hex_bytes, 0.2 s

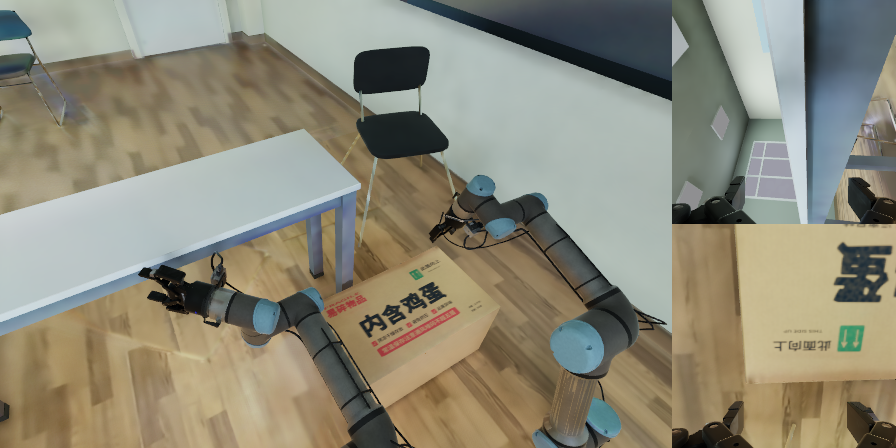R 389 996 979, -19 95 23, -86 -5 -50, 87. L -451 712 545, -97 -14 21, -14 99 3, 88. Camera 1442, 0 69 72, 100 0 0

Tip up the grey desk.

709AF79D28268357F7012800800800800800800000
